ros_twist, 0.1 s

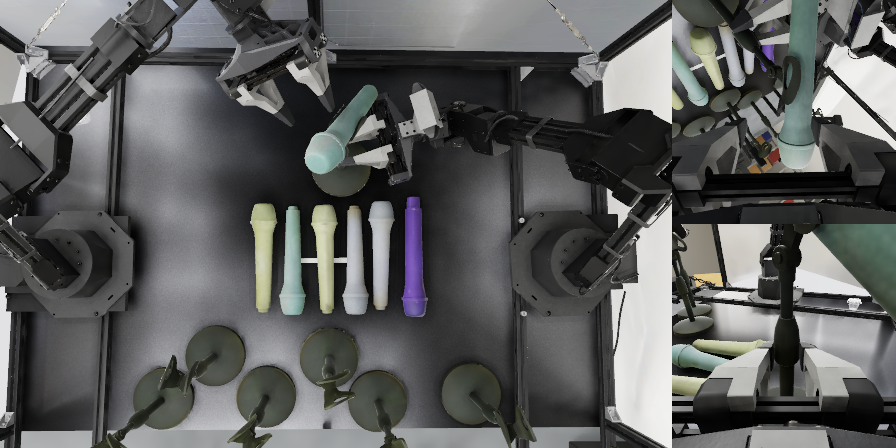R 189 -33 155, -28 96 -2, 96 28 -1, 24. L 214 17 307, -55 -54 -64, 10 -80 59, 65. Camera 4 -14 927, 8 -1 -100, 0 -100 1

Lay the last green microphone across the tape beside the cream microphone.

right_twist: {linear: {x: -0.002, y: 0.013, z: -0.058}, angular: {x: -0.04, y: 0.01, z: 0.14}}
right_gripper: {position: 0.000}
left_twist: {linear: {x: -0.005, y: -0.004, z: -0.007}, angular: {x: 0.00, y: 0.00, z: 0.00}}
left_gripper: {position: 0.065}
